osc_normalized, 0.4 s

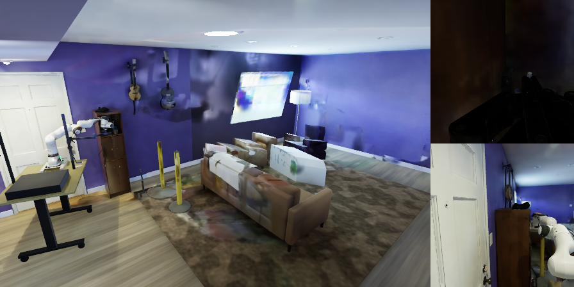R 605 535 192, -48 88 -4, 88 48 -2, 4. Camera 1018 -3515 1035, 35 89 -31, 93 -36 0

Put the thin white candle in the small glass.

[0.099, 0.183, -0.042, 0.199, 0.077, -0.153, 1.00]
